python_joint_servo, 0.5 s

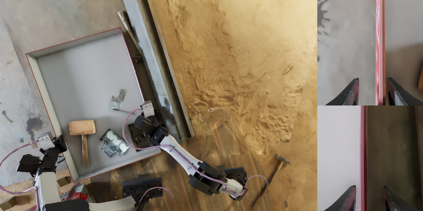R joints 50 150 104 -18 19 32, 406 164 39, 51 10 -85, 22 -97 2, 30. L joints 63 143 92 -16 25 44, 300 664 52, 53 13 -83, 25 -97 1, 30. Camera 475 166 904, -6 -7 -100, -9 -99 8
right.servo_j([0.867, 2.624, 1.813, -0.314, 0.331, 0.561])
right.gripper.move(0.030)
left.servo_j([1.097, 2.499, 1.614, -0.281, 0.428, 0.759])
left.gripper.move(0.030)

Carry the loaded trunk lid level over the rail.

right.servo_j([0.864, 2.649, 1.825, -0.290, 0.309, 0.569])
left.servo_j([1.088, 2.533, 1.605, -0.256, 0.402, 0.770])
